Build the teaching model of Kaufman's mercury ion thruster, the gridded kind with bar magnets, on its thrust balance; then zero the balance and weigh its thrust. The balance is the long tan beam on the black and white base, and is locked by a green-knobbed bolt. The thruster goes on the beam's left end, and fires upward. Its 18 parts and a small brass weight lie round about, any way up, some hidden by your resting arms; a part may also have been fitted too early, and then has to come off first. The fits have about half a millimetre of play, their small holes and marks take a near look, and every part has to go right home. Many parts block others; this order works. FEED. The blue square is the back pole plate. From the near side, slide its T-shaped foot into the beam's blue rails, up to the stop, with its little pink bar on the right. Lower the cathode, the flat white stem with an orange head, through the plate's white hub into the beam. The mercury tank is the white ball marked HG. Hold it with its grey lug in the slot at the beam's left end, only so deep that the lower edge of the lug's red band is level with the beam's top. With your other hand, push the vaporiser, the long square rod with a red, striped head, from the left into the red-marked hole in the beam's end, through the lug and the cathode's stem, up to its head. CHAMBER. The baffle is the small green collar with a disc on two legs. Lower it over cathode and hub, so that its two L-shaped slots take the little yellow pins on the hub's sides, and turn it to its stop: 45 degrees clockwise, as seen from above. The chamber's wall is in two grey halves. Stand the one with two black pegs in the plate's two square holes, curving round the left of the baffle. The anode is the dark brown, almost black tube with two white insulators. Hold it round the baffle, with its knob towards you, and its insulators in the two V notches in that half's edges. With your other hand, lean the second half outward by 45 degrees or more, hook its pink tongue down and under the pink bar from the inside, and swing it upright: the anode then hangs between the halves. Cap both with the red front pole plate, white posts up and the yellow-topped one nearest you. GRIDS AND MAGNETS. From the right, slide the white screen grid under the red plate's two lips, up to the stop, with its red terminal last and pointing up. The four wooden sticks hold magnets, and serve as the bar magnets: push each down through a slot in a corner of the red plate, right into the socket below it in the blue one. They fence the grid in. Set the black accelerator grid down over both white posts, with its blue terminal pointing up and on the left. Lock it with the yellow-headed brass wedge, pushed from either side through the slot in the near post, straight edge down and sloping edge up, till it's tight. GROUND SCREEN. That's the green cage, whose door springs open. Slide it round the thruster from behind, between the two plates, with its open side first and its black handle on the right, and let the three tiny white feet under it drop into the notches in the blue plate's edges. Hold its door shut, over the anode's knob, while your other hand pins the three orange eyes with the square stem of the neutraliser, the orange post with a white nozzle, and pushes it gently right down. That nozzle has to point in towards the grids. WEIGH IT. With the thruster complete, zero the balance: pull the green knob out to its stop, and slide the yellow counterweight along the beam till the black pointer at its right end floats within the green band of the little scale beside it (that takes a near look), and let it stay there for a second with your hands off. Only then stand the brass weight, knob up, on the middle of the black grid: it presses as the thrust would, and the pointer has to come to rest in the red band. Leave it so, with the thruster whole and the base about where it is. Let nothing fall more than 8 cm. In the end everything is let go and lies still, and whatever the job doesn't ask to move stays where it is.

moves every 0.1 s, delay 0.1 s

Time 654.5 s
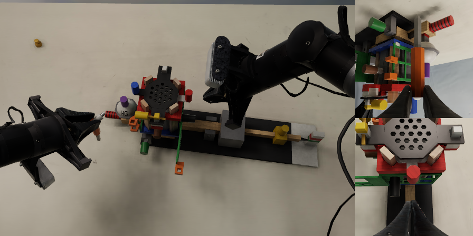C564 R515635329440579511516498599000 L461639318560559554434499575013

R502500496
R501500498
hold
hold
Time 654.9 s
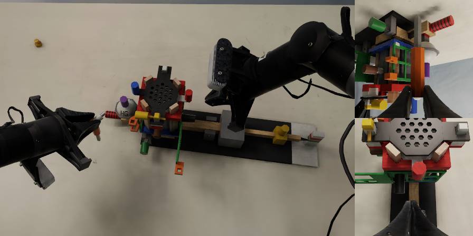C564 R516635328440580510515499599000 L461639318560559554434499575013

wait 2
R498503496499506500500 L505493501
R497507491497512500500 L510486502500502500490
R499515484494524502500 L516470505501502499490
R501521479493533503500 L521458506502503499490
R507525476493540505500 L527453505503502498490
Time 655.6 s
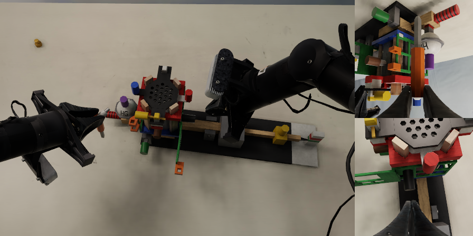C564 R516639322443581514529504596000 L464634319562558552436500577013

R512525475493544507500 L532455504503501497490
R517524477495544509500 L530465503503501497490
R521523480497543511500 L527474502503500496490
R512516495505535511500 L516484502503499498490
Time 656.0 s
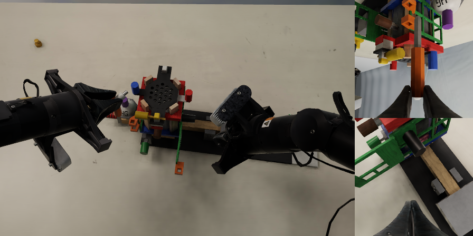C564 R521649311450580532568514572000 L474622320566555551438501579013

R503509509512528509500 L507490502503499499490
R488505516517518505500 L501492503503498499490
R480506515518512502500 L500493502
R477506512519508500500 L500493502
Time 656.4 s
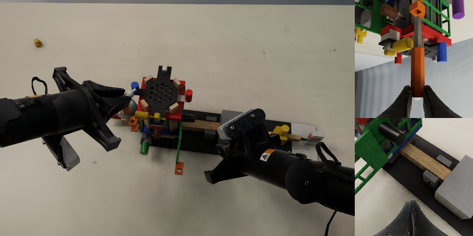C564 R521653311455571554584513553000 L477620320567554551438501579013

R479503510521507499500 L501493502
R485499508519506499500 L501495501
R490497506516505499500 L501496501
R495498504510503499500 L500497501
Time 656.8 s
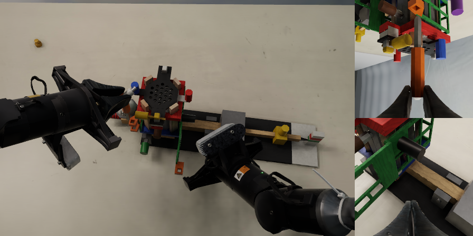C564 R514654312458559569586502551000 L477619320566553552438500578013

R498499504506502500500
R500500503503502500500
R500500503
R500501502
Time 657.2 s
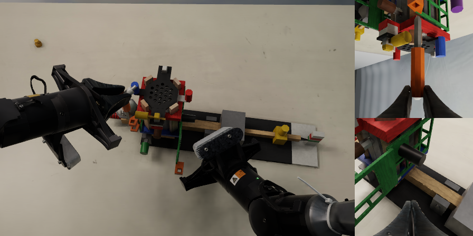C564 R513654313460555573587499549000 L478619320566553553438500578013

R500501502
hold
hold
hold
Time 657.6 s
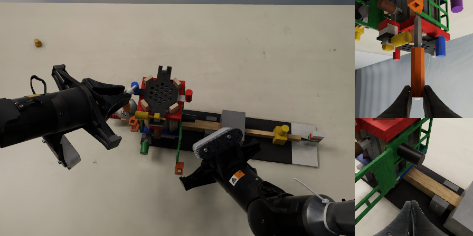C564 R513654314460555574587498548000 L478619320566553553438500578013

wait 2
L503500499499501500490
L506501498498502499490
L507502498
L508504498498501500490
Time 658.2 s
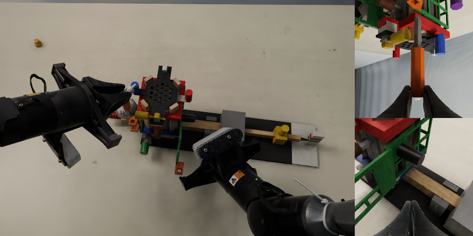C564 R513654314461554574588498548000 L478618321567552553438499578013

L507505498
L504505499
L501505501
L501505500
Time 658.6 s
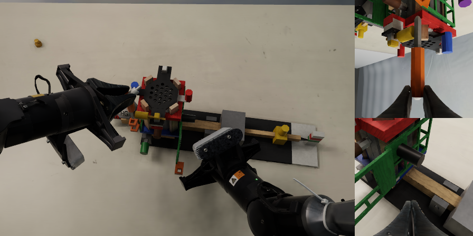C564 R513654314461554574588498548000 L480618320568552552439500579013

L501505500
L501505500
L501505500
L501503500
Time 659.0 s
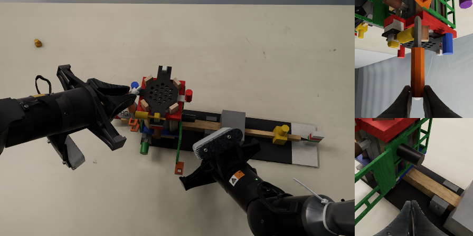C564 R513654314461554574588498548000 L480618320568552552439501579013

L500502500
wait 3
L500500500
L501500500
L502500500
L502500500
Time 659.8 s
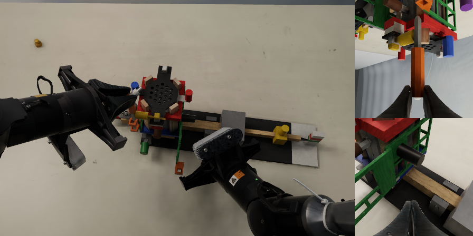C564 R513654314461554574588498548000 L480619320568553551439501579013

L502500500
hold
hold
hold
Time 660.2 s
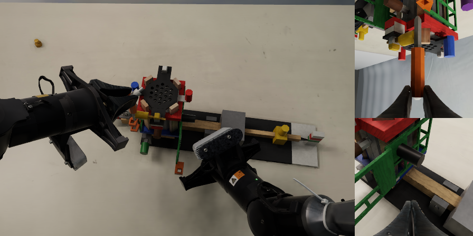C564 R513654314461554574588498548000 L481619320567553551439501579013

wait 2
L501500500
L502499499
L502499499
L502500500
hold
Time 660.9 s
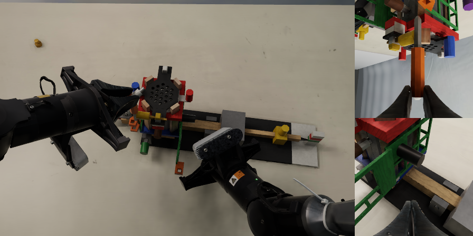C564 R513654314461554574588498548000 L481619320567553551439501579013

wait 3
L499499500
L498499501500499500490
L496500502
L495500503
L494501503
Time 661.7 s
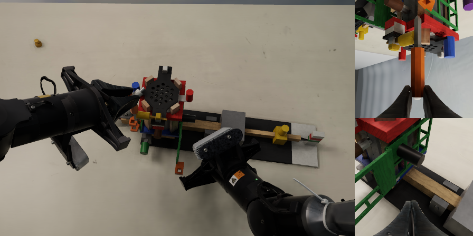C564 R513654314461554574588498548000 L481619320567553551438501579013

L493501503501500501490
L495501502
L496501501
L497501500
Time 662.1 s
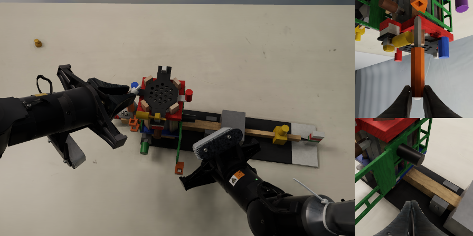C564 R513654314461554574588498548000 L479619321566554552438500578013

hold
hold
hold
R495499501
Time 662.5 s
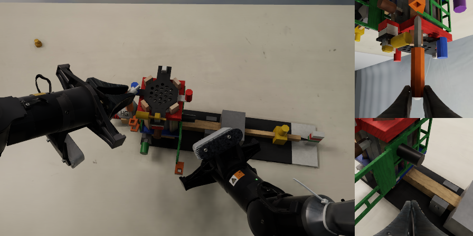C564 R513654314461554574588498548000 L479619321566553552438500578013

R490499501
R482498502
R477499502
R477501502
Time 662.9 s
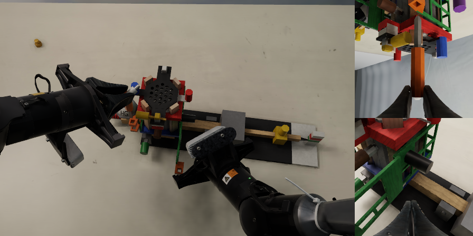C564 R509653314461554574588499547000 L479619321567553552438500579013

R480502501
R484503502
R485504503
R484503503
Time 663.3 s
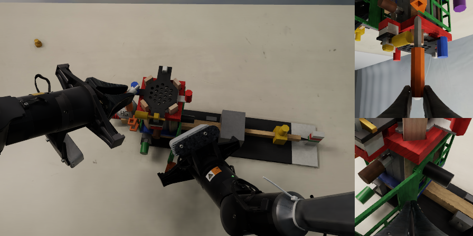C564 R503654315461554575588499547000 L479619321567553552438500579013

R483502503
R485502505
R487502507
R491502507
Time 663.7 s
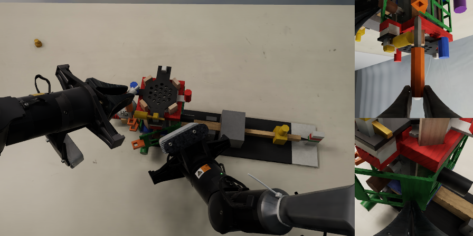C564 R499655316461554574588499547000 L479620321567553552438500579013

R495501507
R498500506
R499499504
R499499503
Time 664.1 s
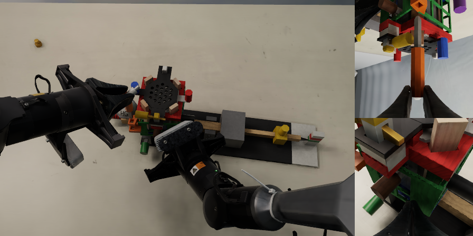C564 R497656317461555574588498548000 L479620321567553552438500579013

R499499503
R500499503
R500499502
hold
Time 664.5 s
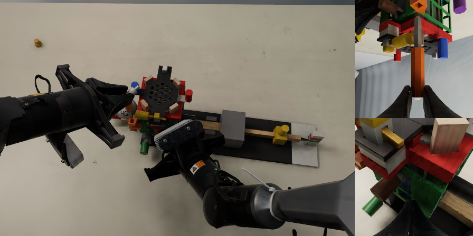C564 R497656318460555574588498548000 L479620321567553552438500579013

hold
hold
L500502500500501500490
L499504500500503499490
L499505500500503499490
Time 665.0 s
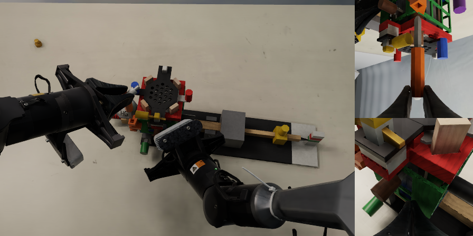C564 R497656318460555574587498548000 L479620321567553552439500579013

L500505500
L501505500
L501505501
L501504501
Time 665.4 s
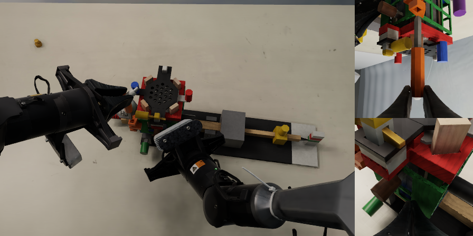C564 R497656318460555574587498549000 L478621321568553551440501580013

L500503501
hold
hold
L500503500
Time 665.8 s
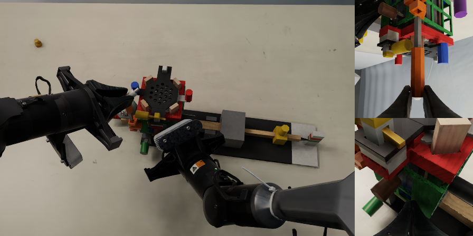C564 R497656318460555574587498549000 L478621321569552550440501580013

L500505500
L500507500
L500507501
L500506501
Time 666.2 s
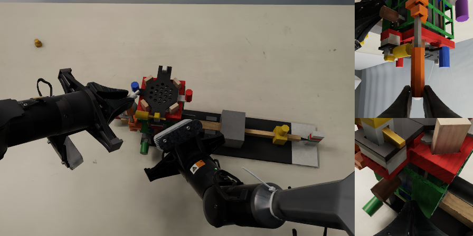C564 R497656318460555574587498549000 L479623321569553550441501581013

L500506501500500500490
L500507501
L500507500
L500506500
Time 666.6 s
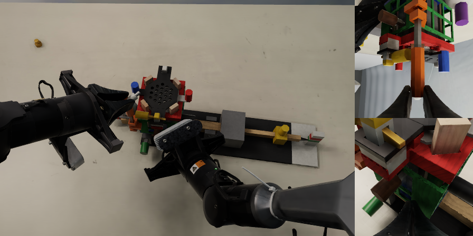C564 R497656318460555573587498549000 L478625321569553550441501581013

L500503500
L500502500
hold
hold
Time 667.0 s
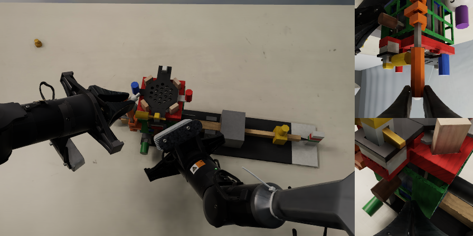C564 R497656318460555573587498549000 L478625321569553550441501581013

L500503500500500500508
L499505501
L499506501
L499506501
L500505500
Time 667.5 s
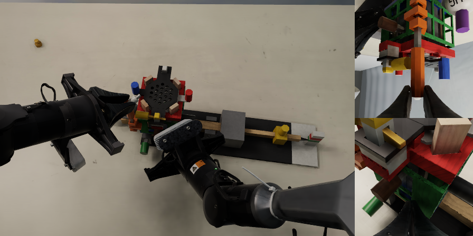C564 R497656318460555573587498549000 L478627321569553550441501581014

L500505500
L500505500
L499505500
L499505501
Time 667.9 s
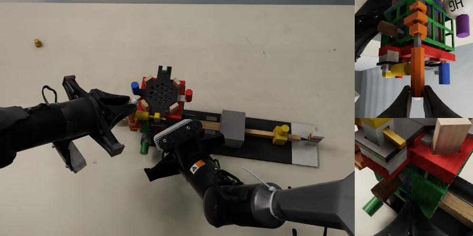C564 R497656318460555573587498549000 L478629321569552550441501581014

L499506501
L500506500
L500505500
L499505501
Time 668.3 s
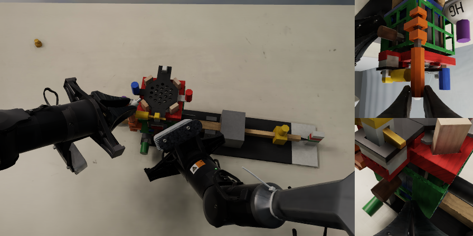C564 R497656318460555573587498549000 L478630321569552550441501581014

L499505501
L499504500
L499502500
hold
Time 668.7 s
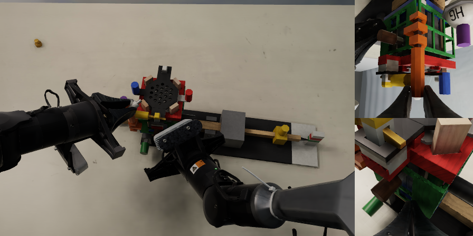C564 R497656318460555573587498549000 L478632321569552550441501581014

hold
hold
L500502500
L500503500
L500504500
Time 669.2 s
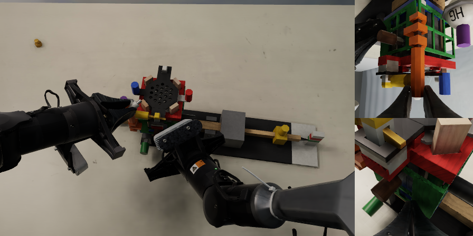C564 R497656318460555573587498549000 L478632321569552550441501581014

L499504500
L499503501
L500503500
L500502500
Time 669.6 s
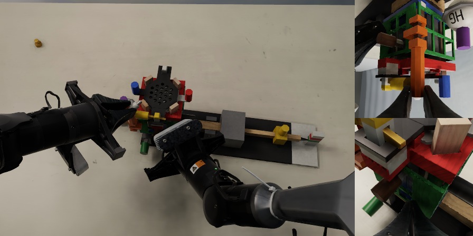C564 R497656318460555574587498549000 L478633321569552550441501581014

hold
hold
hold
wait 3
L500501500500500500514
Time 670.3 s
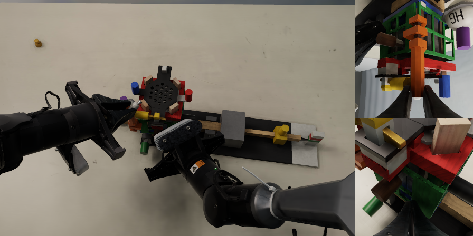C564 R497656318460555574587498549000 L478633321569552550441501581014

L500501500499499500508
hold
L500498500
L500498500
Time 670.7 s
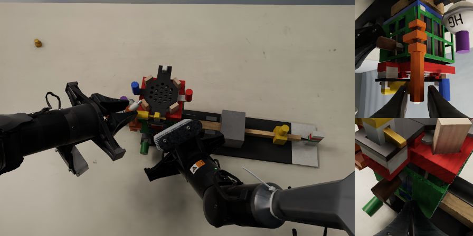C564 R497656318460555574587498549000 L478634321569553550441501581022

L501498500
L501498500
L501498500
L501498500
